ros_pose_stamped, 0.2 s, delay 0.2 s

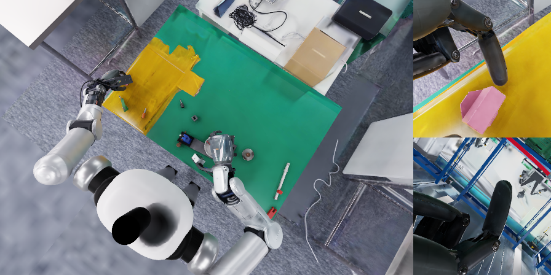R 413 -60 344, 76 0 -66, 45 73 52, 33, tips 77 129 63, 55 133 144, 33 96 74, 11 104 76, -12 113 68. L 389 583 35, 23 -31 -92, -91 -42 -8, 45, tips 51 -123 98, 2 -144 152, -10 -96 73, -31 -98 75, -50 -97 68. Camera 291 -68 1117, 11 7 -99, 59 -80 1
right_pose: {position: {x: 0.4125, y: -0.0599, z: 0.3443}, orientation: {x: 0.336, y: 0.845, z: 0.152, w: 0.386}}
right_gripper: {position: 0.0333}
right_thumb: {thumb_x: 0.0774, thumb_y: 0.1288, thumb_z: 0.0629}
right_index: {index_x: 0.0552, index_y: 0.1332, index_z: 0.1442}
right_middle: {middle_x: 0.0328, middle_y: 0.0956, middle_z: 0.0738}
right_ring: {ring_x: 0.0108, ring_y: 0.1042, ring_z: 0.0761}
right_little: {little_x: -0.0115, little_y: 0.1134, little_z: 0.0675}
left_pose: {position: {x: 0.3891, y: 0.5827, z: 0.0349}, orientation: {x: 0.821, y: -0.536, z: 0.185, w: 0.070}}
left_gripper: {position: 0.0452}
left_thumb: {thumb_x: 0.0515, thumb_y: -0.1228, thumb_z: 0.0976}
left_index: {index_x: 0.0023, index_y: -0.1443, index_z: 0.1517}
left_middle: {middle_x: -0.0102, middle_y: -0.0960, middle_z: 0.0733}
left_ring: {ring_x: -0.0309, ring_y: -0.0975, ring_z: 0.0748}
left_little: {little_x: -0.0500, little_y: -0.0971, little_z: 0.0683}

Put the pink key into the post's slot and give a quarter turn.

right_pose: {position: {x: 0.4125, y: -0.0599, z: 0.3444}, orientation: {x: 0.336, y: 0.845, z: 0.152, w: 0.386}}
right_gripper: {position: 0.0326}
left_pose: {position: {x: 0.3912, y: 0.5824, z: 0.0304}, orientation: {x: 0.820, y: -0.537, z: 0.185, w: 0.070}}
left_gripper: {position: 0.0223}
left_thumb: {thumb_x: 0.0476, thumb_y: -0.1261, thumb_z: 0.0897}
left_index: {index_x: 0.0035, index_y: -0.1359, index_z: 0.1489}
